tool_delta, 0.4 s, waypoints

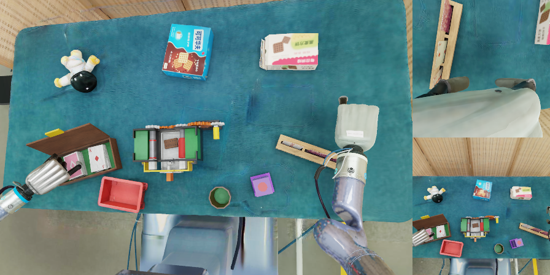R 208 748 109, -6 99 15, 10 -14 98, 40, tips -6 95 117, -20 137 140, -25 92 89, -46 87 89, -60 89 72. L -640 833 -6, -3 100 5, 92 1 40, 62, tips 30 87 124, 48 147 135, 43 85 81, 56 87 66, 71 88 55. Camera 906, -19 98 10, 98 19 0

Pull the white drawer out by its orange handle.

R500500500500500500506t500500499i500499500 L473550476496505509482t498503496i501492500
